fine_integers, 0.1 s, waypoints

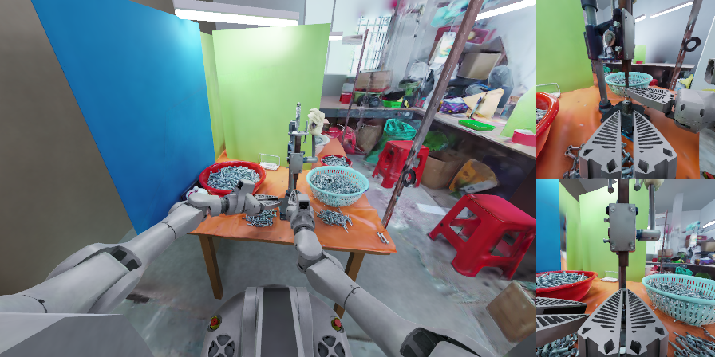R 475 -91 109, 100 -1 -3, -1 -100 0, 6. L 445 -10 88, 50 -81 -30, -85 -53 0, 25. Base. Camera -241 23 594, 87 1 -50, 1 -100 0
47509,-9100,10888,22510,-25,21832,554,44464,-992,8834,18848,-10449,13811,2526,0,0,0

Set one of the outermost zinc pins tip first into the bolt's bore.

48272,-9242,10748,22430,30,21926,0,44363,-1078,8808,18807,-10413,13749,2652,-9,7,-5
